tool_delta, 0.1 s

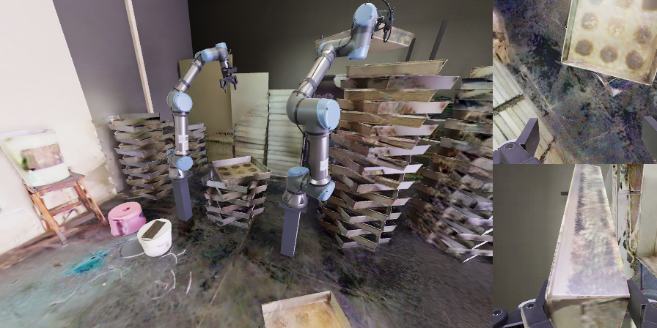R 672 -296 1139, 62 -3 78, 2 100 2, 64. L -122 9 1511, 19 97 14, -79 24 -57, 87. Camera 1108, 0 39 92, 100 0 0

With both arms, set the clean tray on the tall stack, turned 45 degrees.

R513503492501502500459 L500500500500500500501
